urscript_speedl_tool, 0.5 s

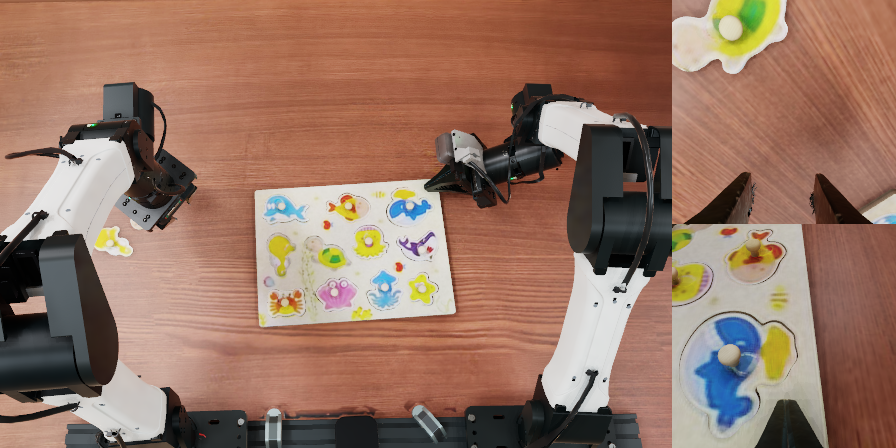R 146 859 363, -83 55 -7, -4 8 100, 0. L -251 816 315, 5 99 10, 61 -11 79, 30. Camera 880, -1 94 33, 100 1 0

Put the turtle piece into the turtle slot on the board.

speedl(in_tool([0.000, 0.000, 0.000, 0.00, 0.00, 0.00]), a=5) # right
rq_move(255) # right
speedl(in_tool([0.087, -0.023, 0.012, 0.04, 0.00, 0.02]), a=5) # left
rq_move(175) # left
